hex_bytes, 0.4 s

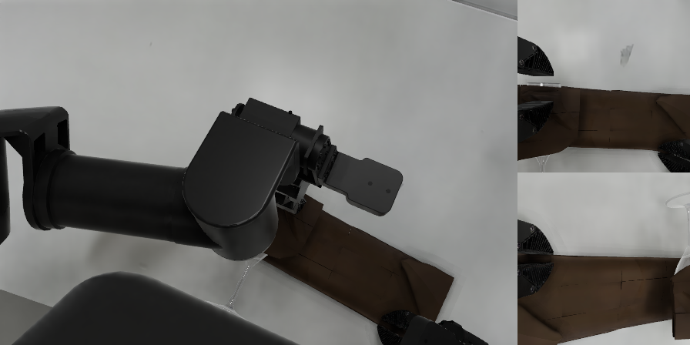R 196 945 -63, -44 86 25, 47 -2 88, 9. L 59 835 133, 16 99 -5, -41 2 -91, 30. Camera 966, 0 98 18, 100 0 0

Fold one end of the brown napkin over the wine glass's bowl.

86A7FE7858037F680BFFF7717DA7D2800800800B72
